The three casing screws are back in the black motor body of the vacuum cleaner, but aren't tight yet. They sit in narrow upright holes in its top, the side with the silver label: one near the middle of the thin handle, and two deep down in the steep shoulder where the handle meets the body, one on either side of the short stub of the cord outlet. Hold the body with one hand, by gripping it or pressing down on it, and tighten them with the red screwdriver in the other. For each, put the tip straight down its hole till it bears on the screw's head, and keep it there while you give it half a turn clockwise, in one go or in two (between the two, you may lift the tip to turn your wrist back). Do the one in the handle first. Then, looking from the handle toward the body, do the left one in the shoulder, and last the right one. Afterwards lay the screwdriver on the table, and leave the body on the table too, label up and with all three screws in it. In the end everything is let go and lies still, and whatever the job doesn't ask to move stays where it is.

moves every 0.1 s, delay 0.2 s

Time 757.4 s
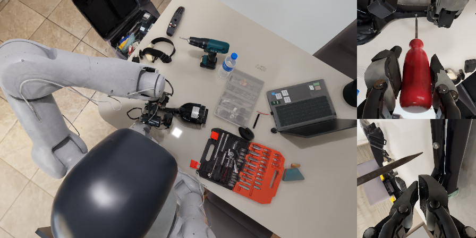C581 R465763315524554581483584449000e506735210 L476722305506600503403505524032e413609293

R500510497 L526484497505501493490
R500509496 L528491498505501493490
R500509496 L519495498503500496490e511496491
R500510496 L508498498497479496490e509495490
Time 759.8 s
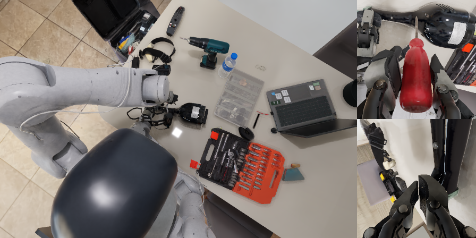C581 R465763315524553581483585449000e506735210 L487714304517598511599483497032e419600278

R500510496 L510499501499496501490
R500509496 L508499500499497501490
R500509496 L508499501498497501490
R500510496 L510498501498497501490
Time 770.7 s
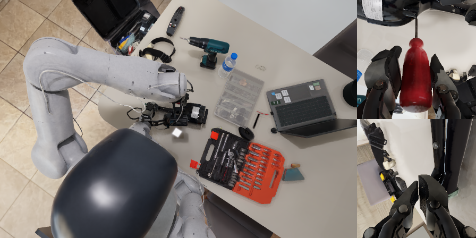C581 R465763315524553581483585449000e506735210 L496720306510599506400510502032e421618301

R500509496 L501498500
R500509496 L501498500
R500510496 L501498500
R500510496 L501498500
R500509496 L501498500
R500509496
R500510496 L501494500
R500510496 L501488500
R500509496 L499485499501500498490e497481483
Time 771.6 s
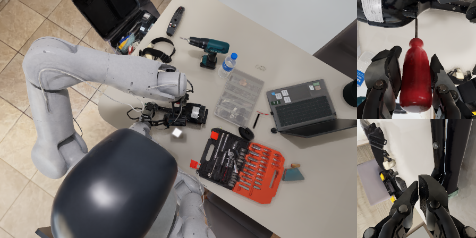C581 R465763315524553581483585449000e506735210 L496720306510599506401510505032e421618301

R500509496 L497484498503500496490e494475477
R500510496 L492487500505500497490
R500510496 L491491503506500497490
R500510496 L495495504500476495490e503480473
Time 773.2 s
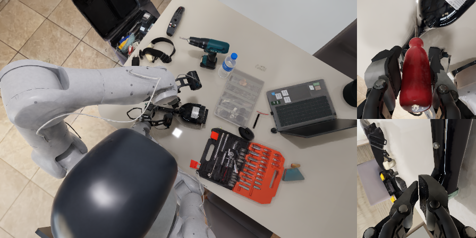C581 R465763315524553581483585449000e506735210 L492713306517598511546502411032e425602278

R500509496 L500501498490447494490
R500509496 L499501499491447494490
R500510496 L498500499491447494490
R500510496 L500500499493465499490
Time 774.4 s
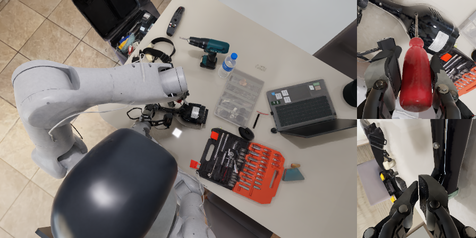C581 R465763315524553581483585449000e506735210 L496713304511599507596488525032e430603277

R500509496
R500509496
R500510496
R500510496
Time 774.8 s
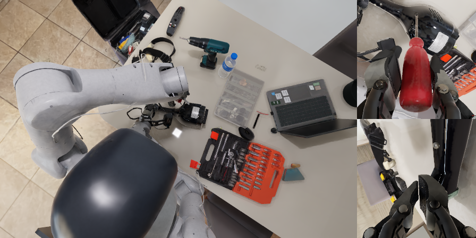C581 R465763315524553581483585449000e506735210 L496713305510599507596488526032e431603276

R500509496
R500509496 L501503499
R500510496 L502505498
R500510496 L502506497
R500509496 L501507498
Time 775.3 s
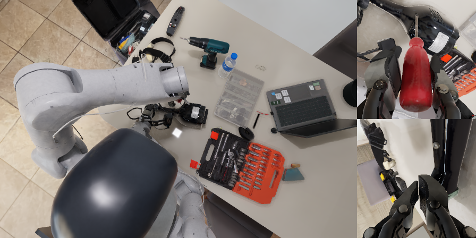C581 R465763315524553581483585449000e506735210 L496713305510599507596489526032e432603276

R500509496 L500508499e508501494
R500510496 L500507499e508501493
R500510496 L499507500
R500509496 L500506500
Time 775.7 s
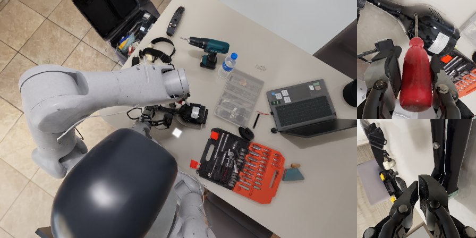C581 R465763315524553581483585449000e506735210 L497716304510599507596488526032e434604275

R500509496 L500507499
R500510496 L500507499
R500510496 L500506499
R500509496 L499504499
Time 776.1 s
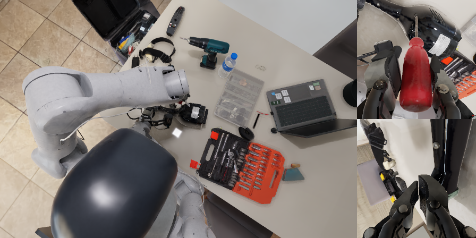C581 R465763315524553581483585449000e506735210 L497718304510599507596488526032e435604275

R500509496 L499503499
R500510496 L499502500
R500510496
R500509496
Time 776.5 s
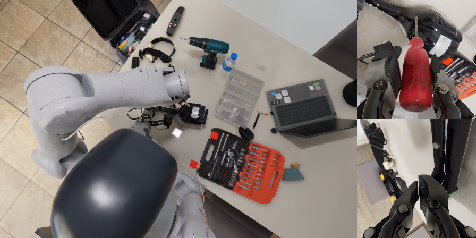C581 R465763315524553581483585449000e506735210 L497719304510599508596488526032e436605275

R500509496
R500510496
R500510496
R500509496 L500501499500502500490
R500509496 L500502499500504500490
R500510496 L500502499500505499490
R500510496 L500502500500506499490
R500509496 L499501500500507500490
R500509496 L499501499500507500490
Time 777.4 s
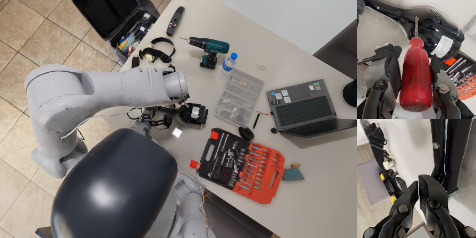C581 R465763315524553581483585449000e506735210 L496720304511599508597488521032e435605276

R500510496 L499501499499508500490
R500510496 L499501499499510500490
R500509496 L500501500499514500490e499502504
R500509496 L500501501500518500490e498502506
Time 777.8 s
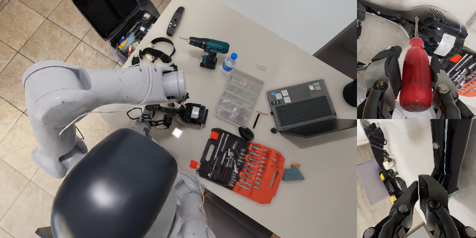C581 R465763315524553581483585449000e506735210 L496720305512599507599488510032e434606279

R500510496 L498501503500518501490
R500510496 L499501502499518501490
R500509496 L500501502499519501490
R500509496 L500501502500519501490
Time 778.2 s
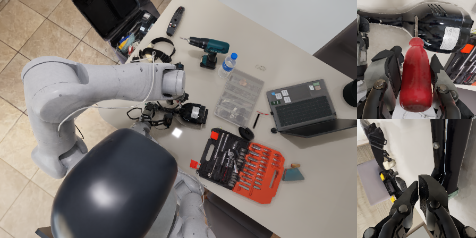C581 R465763315524553581483585449000e506735210 L496720306513599504598488485032e432606281

R500510496 L500501502500518501490
R500510496 L500501502500519502490
R500509496 L501501503500519502490
R500509496 L501501503500518502490
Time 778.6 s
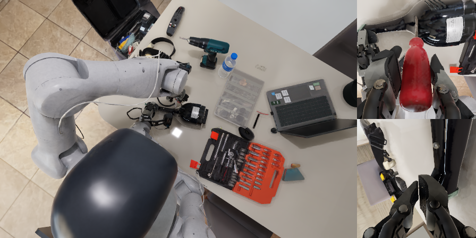C581 R465763315524553581483585449000e506735210 L496720307512599500590489458032e432608284

R500510496 L501501503500518502490e502506507
R500510496 L502501502500519502490e502506507
R500509496 L502501501500519502490
R500509496 L502501501501519502490
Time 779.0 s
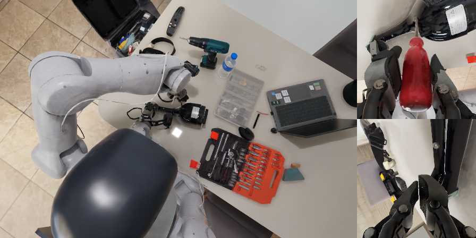C581 R465763315524553581483585449000e506735210 L497719308509600497576491435032e433609286

R500510496 L502501500501519503490
R500510496 L503501500501519503490
R500509496 L503501499502519502490
R500509496 L502501499502518502490
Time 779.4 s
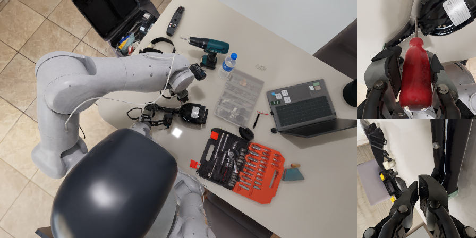C581 R465763315524553581483585449000e506735210 L498719309506600496555493417032e435611287

R500510496 L502501498502519502490e503504503
R500510496 L502501498502519502490e503505504
R500509496 L502501497501519502490
R500509496 L502501497501519502490
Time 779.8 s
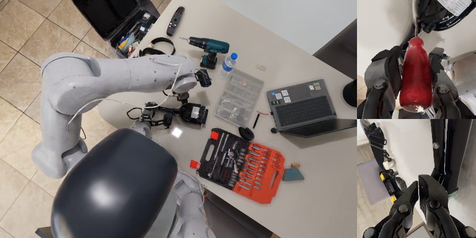C581 R465763315524553581483585449000e506735210 L499719308502600498531497405032e437612286

R500510496 L502501497502519502490
R500510496 L501501497503519502490
R500509496 L501501496503519501490
R500509496 L500501496502519501490
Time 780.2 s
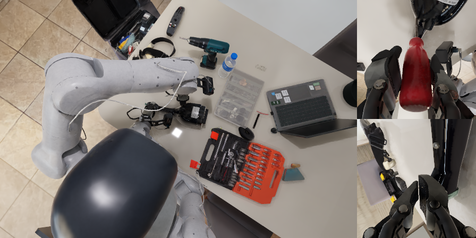C581 R465763315524553581483585449000e506735210 L500719308499600500504500400032e438613286

R500510496 L500501496502519501490
R500510496 L500501496502519501490
R500509496 L499501496502516501490e497500503
R500509496 L499501497502513500490e496501504
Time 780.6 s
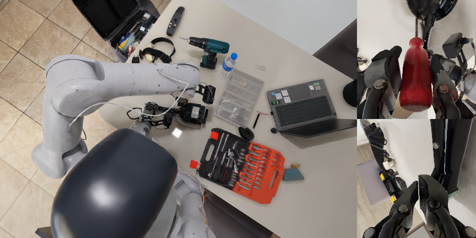C581 R465763315524553581483585449000e506735210 L500719307499600503476503403032e439612285

R500510496 L499501498500507500490
R500510496 L500501498
R500509496
R500509496
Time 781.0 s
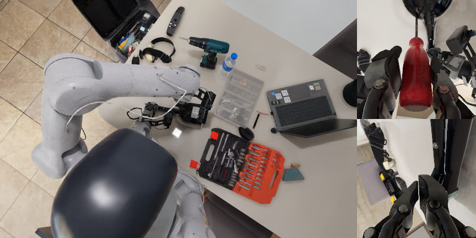C581 R465763315524553581483585449000e506735210 L500719306499600506463505407032e438612286

R500510496
R500510496
R500509496
R500509496
R500510496 L499501498501504500490
R500510496 L499501498501508500490
R500509496 L499501497501514500490
R500509496 L498500497502518500490
R500510496 L498500496502518500490
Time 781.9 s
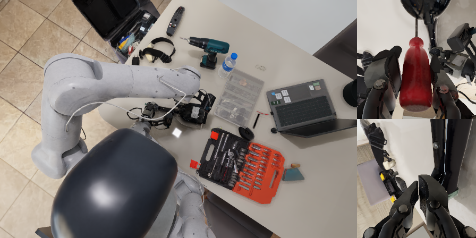C581 R465763315524553581483585449000e506735210 L500720306499600507455506411032e438612286

R500510496 L497500497501517500490
R500509496 L497501498501516500490
R500509496 L497501498501516499490
R500510496 L497501498501515499490e489503511
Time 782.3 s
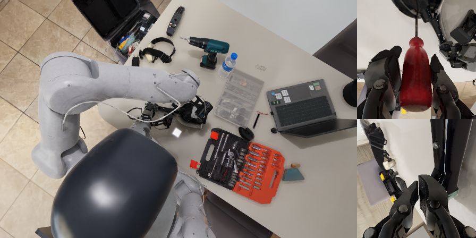C581 R465763315524553581483585449000e506735210 L500720305501600509433508426032e435612287

R500510496 L497500498500514500490
R500509496 L498501498500515500490
R500509496 L498501499500515499490
R500510496 L497501499500515499490
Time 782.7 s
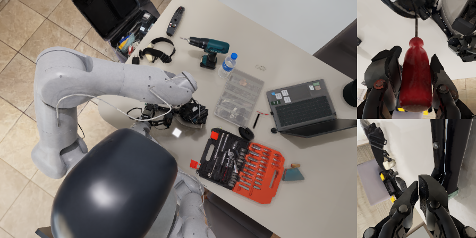C581 R465763315524553581483585449000e506735210 L499719305504599510419509443032e432612291

R500510496 L497501499500514500490
R500509496 L498501500500514500490
R500509496 L498501500500515499490
R500510496 L498501501500516499490
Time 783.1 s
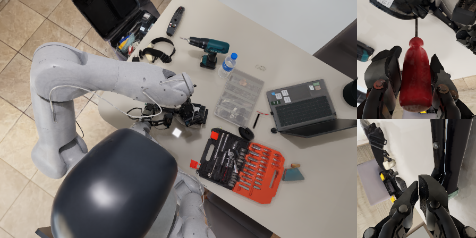C581 R465763315524553581483585449000e506735210 L498720305506599510408510462032e428614295

R500510496 L497501501500517500490
R500509496 L498501501499514500490
R500509496 L499501501499511500490e497500501
R500510496 L499501500499506500490e501495495
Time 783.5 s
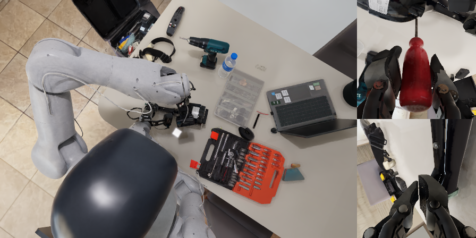C581 R465763315524553581483585449000e506735210 L497720306509599509401510487032e423617300

R500510496
R500509496
R500509496
R500510496
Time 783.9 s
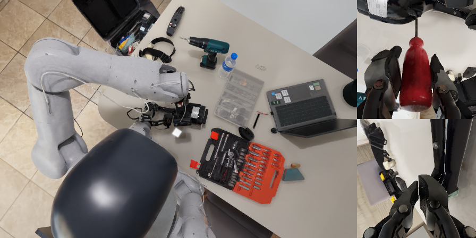C581 R465763315524553581483585449000e506735210 L497720306510599507401510492032e423617300

R500510496
R500509496
R500509496
R500510496 L500495500
R500510496 L500489500
R500509496 L501483500e499484485
R500509496 L503478500e499481480
R500510496 L491482504502500498490
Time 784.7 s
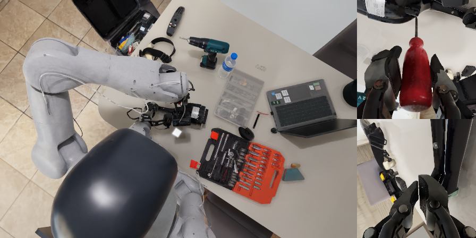C581 R465763315524553581483585450000e506735210 L496718305508599507401509492032e422616299

R500510496 L479488507503499497490
R500510496 L477495496503499496490e478483484
R500510496 L483498484503500496490e486480477
R500510496 L485500476503501497490
